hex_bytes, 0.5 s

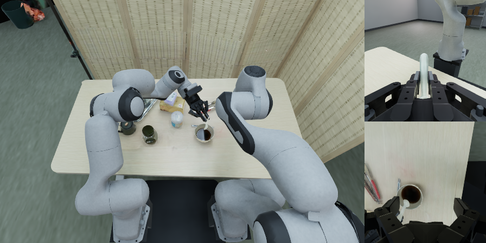R 256 789 487, 2 100 2, 3 2 -100, 85. L 147 905 578, 56 32 -76, -81 1 -59, 13. Camera 1106, 2 85 52, 100 -2 0

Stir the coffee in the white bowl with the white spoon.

8008008008008008000007F98047FF800800800FFF
